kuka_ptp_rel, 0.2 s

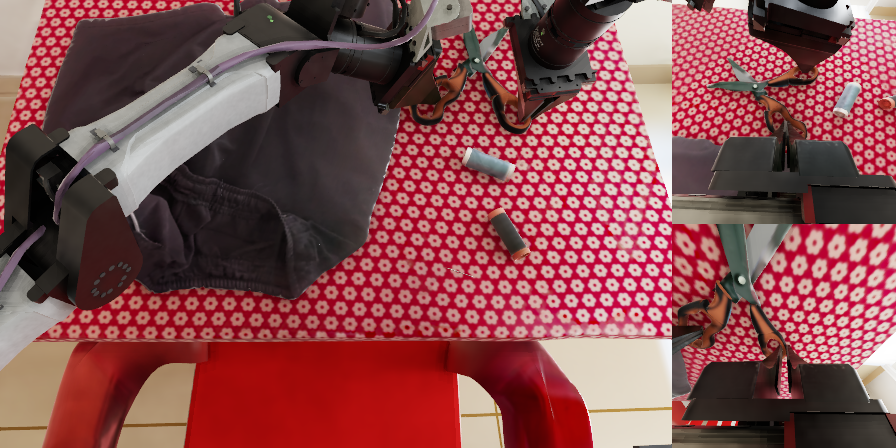R joints 19 130 101 -48 3 12, 431 -256 15, 23 2 -97, 11 -99 0, 7. L joints -42 175 166 -24 38 22, 452 -139 22, 7 -90 -43, -100 -8 0, 0. Camera 44 7 552, 40 -3 -92, -4 -100 2

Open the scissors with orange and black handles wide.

R: PTP_REL {A1 -0.77, A2 0.34, A3 0.56, A4 -0.09, A5 -1.06, A6 -4.24}
R: GRIP(0.0)
